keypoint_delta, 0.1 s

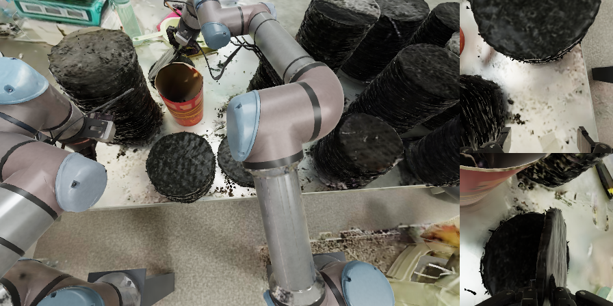R -179 615 732, -45 88 15, -84 -47 28, 15. L -327 565 272, -3 99 10, -11 10 -99, 78. Camera 749, 4 90 44, 100 -4 0

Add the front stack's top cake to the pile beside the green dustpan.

R505508498501499500524515492 L481502490497502502496496510
